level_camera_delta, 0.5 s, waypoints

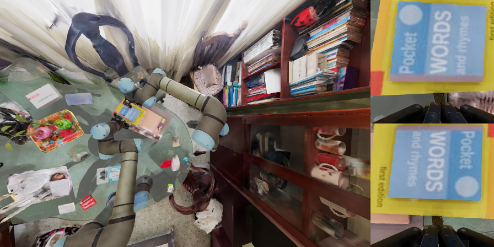R -184 917 131, -8 99 -15, -87 1 49, 0. L -267 918 -20, 8 99 14, 88 0 -48, 0. Camera 996, 23 97 -4, 97 -23 0

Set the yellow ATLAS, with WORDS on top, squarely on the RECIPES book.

R520498486499498501501 L525497493502500500501
